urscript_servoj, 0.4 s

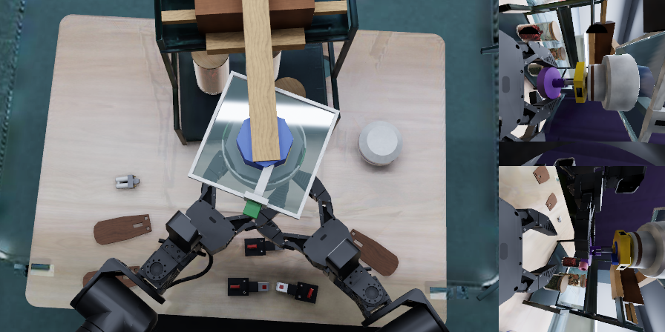R joints 19 -17 29 -90 -1 -18 13, 351 26 120, 68 70 -21, 72 -70 0, 79. L joints 18 32 -29 -105 14 -17 -3, 378 36 210, 79 -61 -9, -61 -79 0, 80. Camera 167 53 1206, 20 1 -98, 6 -100 0
servoj([0.3274, -0.2940, 0.5032, -1.5646, -0.0258, -0.3189, 0.2350]) # right
rq_move(67) # right
servoj([0.3225, 0.5618, -0.4983, -1.8281, 0.2476, -0.2960, -0.0499]) # left
rq_move(66) # left

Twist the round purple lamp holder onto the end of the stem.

rq_move(65) # right
servoj([0.3319, 0.5753, -0.4910, -1.8678, 0.2540, -0.2688, -0.0431]) # left
rq_move(102) # left
